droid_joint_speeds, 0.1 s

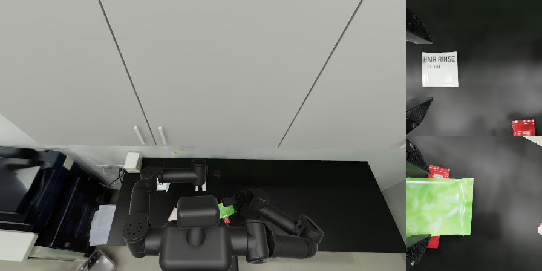R joints 0 -65 35 -133 13 29 65, 242 -167 45, -12 37 -92, 95 30 0, 89. L joints -73 13 -94 -97 21 84 -46, 401 7 56, 0 0 -100, -100 0 0, 82. Camera -97 -40 1403, 55 3 -83, 2 -100 -1

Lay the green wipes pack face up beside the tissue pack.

[-0.01, 0.03, 0.02, 0.04, 0.01, -0.02, 0.01, 0.29, 0.00, 0.00, 0.00, 0.00, 0.00, 0.00, 0.00, 0.24]
